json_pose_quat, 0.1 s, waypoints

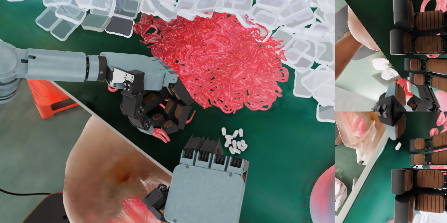R 438 -100 23, 16 -6 -99, -99 -3 -16, 27, tips -73 -77 105, -74 -112 111, -52 -124 110, -14 -82 62, 5 -92 53. L 448 -1 57, -67 -45 -59, 74 -37 -56, 18, tips -70 82 100, -72 115 108, -44 111 100, -12 82 62, 8 92 53. Camera 287 -141 756, 27 20 -94, 62 -79 1
{"right": {"position": [0.438, -0.100, 0.023], "rotation": [0.034, -0.712, 0.697, -0.078], "gripper": 0.027, "thumb": [-0.073, -0.077, 0.105], "index": [-0.074, -0.112, 0.111], "middle": [-0.052, -0.124, 0.110], "ring": [-0.014, -0.082, 0.062], "little": [0.005, -0.092, 0.053]}, "left": {"position": [0.448, -0.001, 0.057], "rotation": [0.040, -0.693, -0.562, 0.450], "gripper": 0.018, "thumb": [-0.070, 0.082, 0.100], "index": [-0.072, 0.115, 0.108], "middle": [-0.044, 0.111, 0.100], "ring": [-0.012, 0.082, 0.062], "little": [0.008, 0.092, 0.053]}}

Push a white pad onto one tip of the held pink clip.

{"right": {"rotation": [0.036, -0.714, 0.695, -0.072], "gripper": 0.030, "thumb": [-0.073, -0.077, 0.104]}, "left": {"position": [0.458, 0.002, 0.061], "rotation": [0.048, -0.663, -0.574, 0.479], "gripper": 0.015, "thumb": [-0.072, 0.082, 0.101], "index": [-0.072, 0.116, 0.108], "ring": [-0.012, 0.082, 0.061]}}
